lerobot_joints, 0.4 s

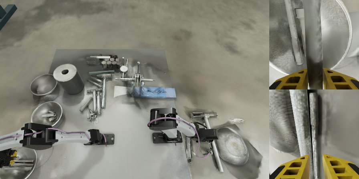R joints -99 56 15 -8 -6 84, -20 -484 40, 0 -66 -75, 1 75 -66, 18. L joints 106 129 129 -89 1 18, -114 651 143, 1 2 -100, 100 -4 0, 18. Camera -193 20 969, 52 -3 -85, -3 -100 2
{"right_j1.pos": -98.6, "right_j2.pos": 56.2, "right_j3.pos": 15.4, "right_j4.pos": -8.5, "right_j5.pos": -5.8, "right_j6.pos": 84.2, "right_grip.pos": 19, "left_j1.pos": 105.6, "left_j2.pos": 128.9, "left_j3.pos": 129.4, "left_j4.pos": -89.1, "left_j5.pos": 0.8, "left_j6.pos": 17.9, "left_grip.pos": 19}

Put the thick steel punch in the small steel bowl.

{"right_j1.pos": -98.6, "right_j2.pos": 56.2, "right_j3.pos": 15.4, "right_j4.pos": -8.5, "right_j5.pos": -5.8, "right_j6.pos": 84.2, "right_grip.pos": 18, "left_j1.pos": 105.7, "left_j2.pos": 129.7, "left_j3.pos": 130.5, "left_j4.pos": -91.9, "left_j5.pos": 0.2, "left_j6.pos": 18.0, "left_grip.pos": 0}
